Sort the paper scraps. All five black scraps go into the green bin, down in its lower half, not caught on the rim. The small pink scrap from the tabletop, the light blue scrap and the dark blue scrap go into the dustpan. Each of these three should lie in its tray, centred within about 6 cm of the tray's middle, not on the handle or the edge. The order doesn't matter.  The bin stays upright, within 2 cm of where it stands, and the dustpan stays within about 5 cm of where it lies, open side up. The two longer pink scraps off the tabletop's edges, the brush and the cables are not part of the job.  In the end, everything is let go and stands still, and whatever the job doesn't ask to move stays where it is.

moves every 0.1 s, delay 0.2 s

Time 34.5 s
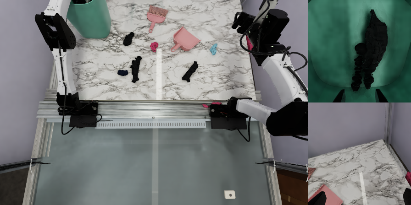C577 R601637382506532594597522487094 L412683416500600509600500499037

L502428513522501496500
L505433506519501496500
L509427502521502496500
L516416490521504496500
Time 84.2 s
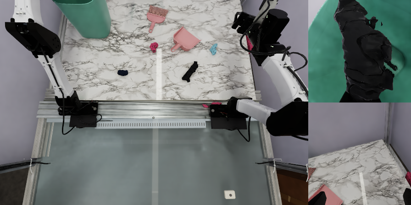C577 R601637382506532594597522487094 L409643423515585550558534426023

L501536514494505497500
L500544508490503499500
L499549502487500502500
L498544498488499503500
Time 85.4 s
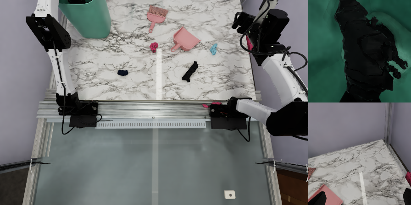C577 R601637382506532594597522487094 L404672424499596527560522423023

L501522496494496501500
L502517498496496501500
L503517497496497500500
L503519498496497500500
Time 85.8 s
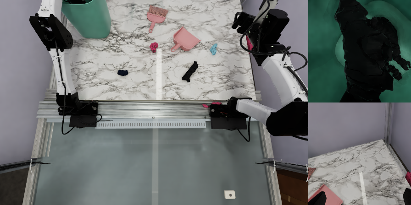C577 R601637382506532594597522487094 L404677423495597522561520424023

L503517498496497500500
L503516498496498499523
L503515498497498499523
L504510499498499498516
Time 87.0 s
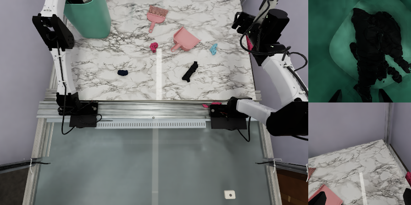C577 R601637382506532594597522487094 L403682422493598518563518425045

hold
hold
hold
L500497501
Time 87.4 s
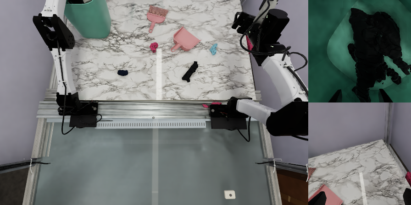C577 R601637382506532594597522487094 L404682422493598517563517425045

L500496501
L500497501
L501481504506500499500
L501466508510501497500
L503445513517501495500
L505424518524501492500
L505427517523501494500
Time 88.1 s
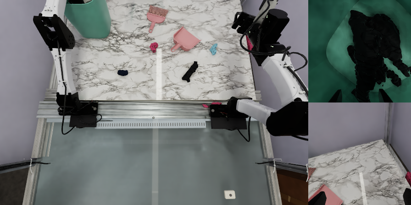C577 R601637382506532594597522487094 L405682422496598518564517425045

L509421516525500491500
L511424515524500490500
L519424507523500488500
L524419499522500488500
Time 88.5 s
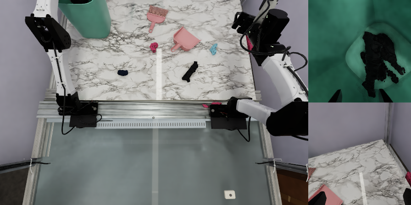C577 R601637382506532594597522487094 L408665427502593536564526428045

L520432497518500491500
L525431487516501493500
L531437478513502494500
L538441465510503495514
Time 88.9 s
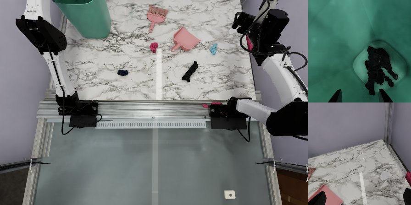C577 R601637382506532594597522487094 L414645426511585552567532433045

L543439457509503495514
L542449457507503496509
L538462462505502497500
L532480466
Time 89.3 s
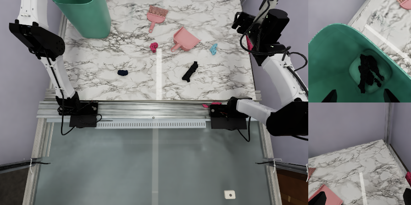C577 R601637382506532594597522487094 L428630416518580557565534432059

L519491477500498499500
L519496480499497499500
L522495481500497499500
L528495478500498499500
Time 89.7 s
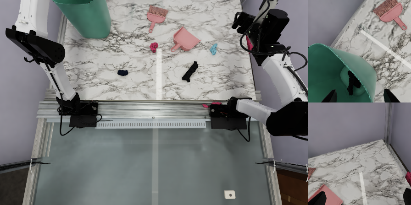C577 R601637382506532594597522487094 L439628408523580555562531428059

L523493481
L525493482501498498500
L524496484501497498500
L528498484501496498500
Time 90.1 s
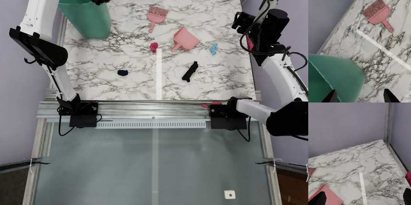C577 R601637382506532594597522487094 L451630401525583550561527425059

L522498487501497498500
L525497487502497497500
L525498490502496497500
L530501489501496497500
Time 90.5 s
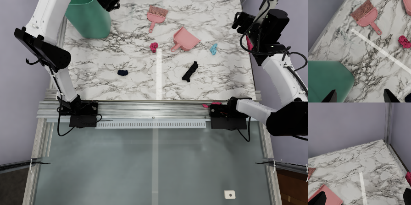C577 R601637382506532594597522487094 L461633395527585546560523424059

L525497492503496497500
L528501492502497497500
L528506494501496497500
L532511493500495497500
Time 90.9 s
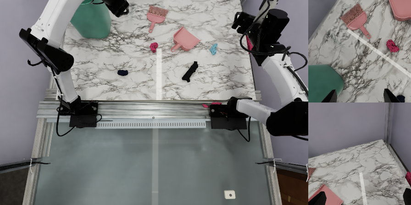C577 R601637382506532594597522487094 L471634389529585544561520423059

L526512496500496498500
L530515494500496498500
L529516494500495498500
L533516492500495498500
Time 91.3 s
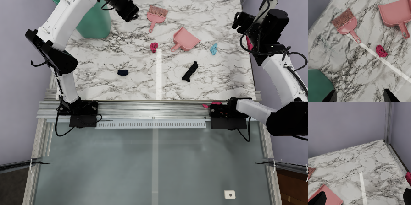C577 R601637382506532594597522487094 L480637384531585542561516422059

L527514495501495498500
L529515493500496498500
L529514493501495498500
L532515491501495497500
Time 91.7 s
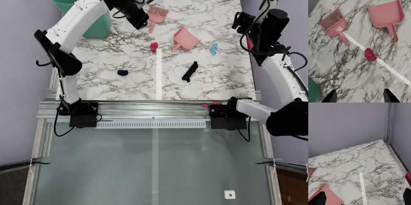C577 R601637382506532594597522487094 L490641378533586539562512422059

L526512495501495498500
L528512492502495497500
L528513492502494497500
L532514490502494497500
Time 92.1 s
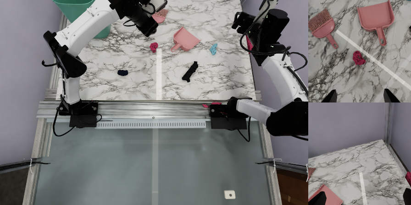C577 R601637382506532594597522487094 L499646372533587536562509422059

L526513493502495498500
L527516491502495498500
L527514491502494497500
L531513488503494496500
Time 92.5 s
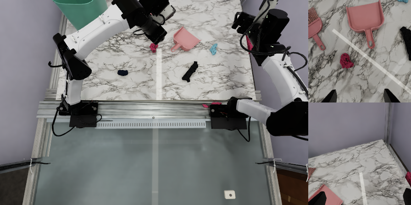C577 R601637382506532594597522487094 L508651365534588535563506423059

L524512493503494497500
L526516489503494497500
L526516489503493497500
L529519486504493496500
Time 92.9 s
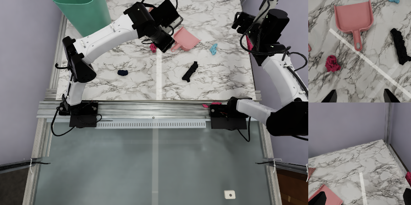C577 R601637382506532594597522487094 L517655358535587534565503424059

L522518492503493497500
L523520489504494497500
L523520489504493497500
L526522487505492497500
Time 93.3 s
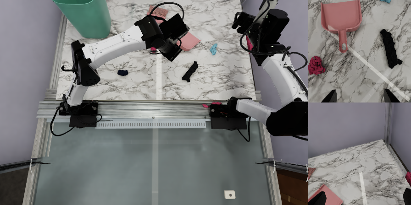C577 R601637382506532594597522487094 L524661351536587534566501425059

L521520493504493497500
L522522489505493497500
L521521488505492496500
L522522487506492496500
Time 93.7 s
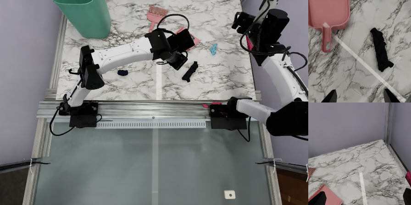C577 R601637382506532594597522487094 L531667345536586535568501427059

L518520492505492497500
L516520492505493497500
L513516495505493497500
L512512497506493496500
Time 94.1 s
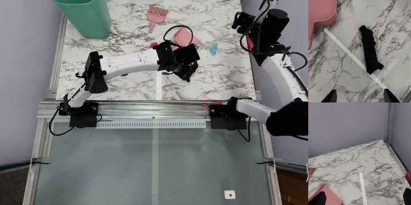C577 R601637382506532594597522487094 L537674336537586536571500429059

L510511500506493497500
L507512502506494498500
L506511502506495498500
L505508503505495498500
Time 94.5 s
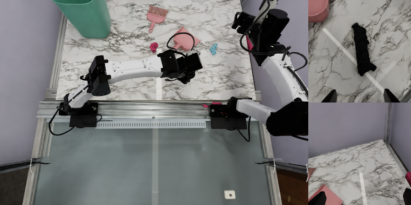C577 R601637382506532594597522487094 L540677333538584539573499432059

L505507503505495498500
L505507504505496499500
L505507504505496499500
L504504505505496499500
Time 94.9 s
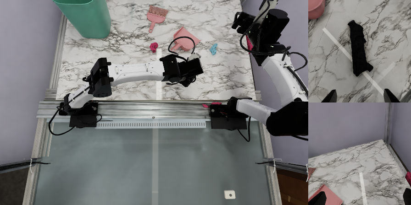C577 R601637382506532594597522487094 L541680331538584540574498433059

L504499507505496498500
L504495508506497497500
L504494509506497497500
L504494509506497497500
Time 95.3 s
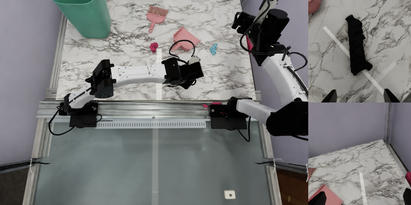C577 R601637382506532594597522487094 L542682330536584540575499434059

L502495509505497498500
L502496508504498498500
L501497505503498499500
L500499504
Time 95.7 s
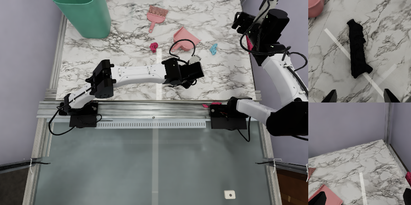C577 R601637382506532594597522487094 L543681331537582543576500435059

L499500502
hold
hold
hold
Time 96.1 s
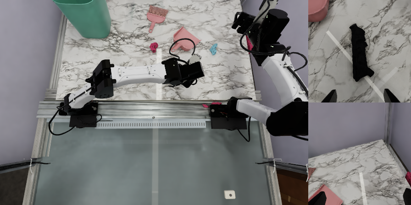C577 R601637382506532594597522487094 L543681333537581545577501436059

hold
L505513506
L512525512
L512525512
L516529515
L516527521
L518516521500501497500
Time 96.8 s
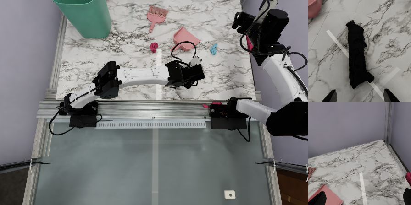C577 R601637382506532594597522487094 L545690333535582545577503436059

L516517521500502497500
L513518518
L513513513499503498500
L512509511499503498500
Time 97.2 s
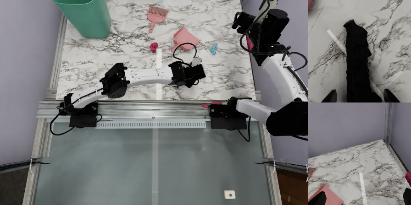C577 R601637382506532594597522487094 L549697339535582546578502437059

L508503507499503499495
L505498505499503499495
L503497504499502499494
L501499504498502500494
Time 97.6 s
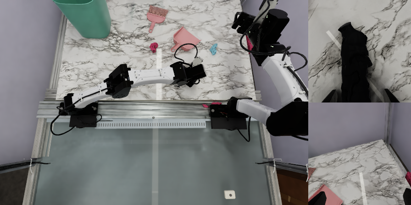C577 R601637382506532594597522487094 L552700341537581546577501437055

L501499504498502500494
L501499504498502500494
L499500503498502500494
L497502502499501501494
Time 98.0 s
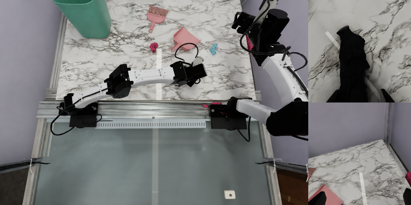C577 R601637382506532594597522487094 L553699341537581546577501436048

L498502500499501501494
L498502498500501501494
L498501497500501501494
L498501498500500501494
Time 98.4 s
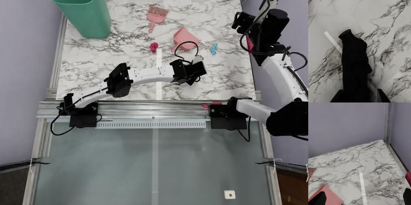C577 R601637382506532594597522487094 L553699342538581545576500435039

L500499499500500500494
L501497499500500499494
L500498499500500499494
L501497498500500499494
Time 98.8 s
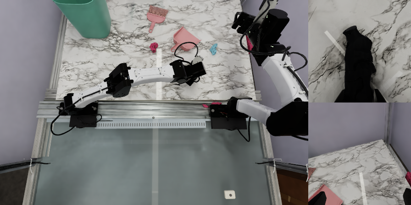C577 R601637382506532594597522487094 L552700342537581544576501435031

L501498498500500500494
L501498498499500500494
L501497498499500500494
L501497498499500500495
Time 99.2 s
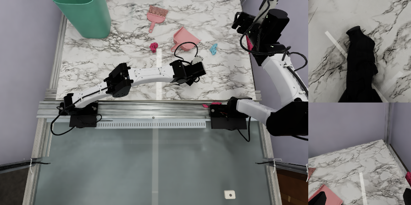C577 R601637382506532594597522487094 L552700342537581545576501435026

L501497499500500499495
L500485498501500499507
L499473497
L496451494501500498500
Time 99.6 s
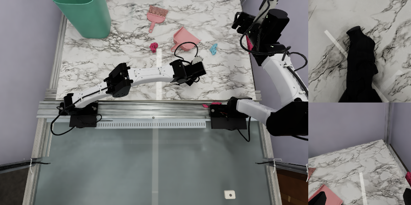C577 R601637382506532594597522487094 L552700341537582544576501435026

L495429493502499496500
L497433495502499495500
L500444496502499494500
L500464497502499495500
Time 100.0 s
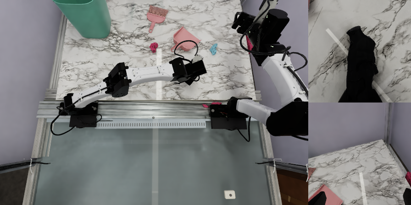C577 R601637382506532594597522487094 L550692341536583543576501435026

L498483498
L498489499
L498489499
L499489499
